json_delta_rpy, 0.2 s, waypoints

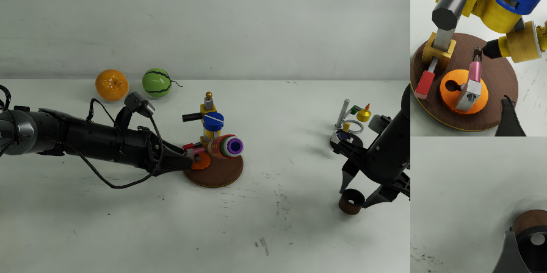R 399 -251 44, 9 14 -99, -64 -75 -17, 38. L 453 61 79, 19 -87 -46, -86 -37 35, 42. Camera 18 28 527, 74 -2 -67, -1 -100 1

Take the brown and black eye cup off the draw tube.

{"right": {"position": {"x": -0.1, "y": -0.2, "z": -9.2}, "rotation": {"roll": 0.3, "pitch": -0.2, "yaw": 0.4}, "grip": 0.27}, "left": {"position": {"x": 0.4, "y": 0.4, "z": -0.3}, "rotation": {"roll": 0.3, "pitch": -0.1, "yaw": 0.2}, "grip": 0.43}}
